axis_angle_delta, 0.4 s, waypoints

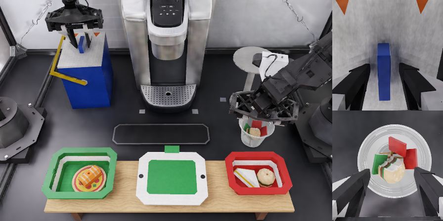R -16 -234 115, 46 -13 -88, -25 -97 1, 48. L 212 255 188, 0 -2 -100, 7 -100 2, 32. Camera -497 0 668, 68 1 -74, 0 -100 -1

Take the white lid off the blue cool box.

right rotation: 0.61 0.55 -0.56 0.1; gripper: 4.8
left gripper: 0.0
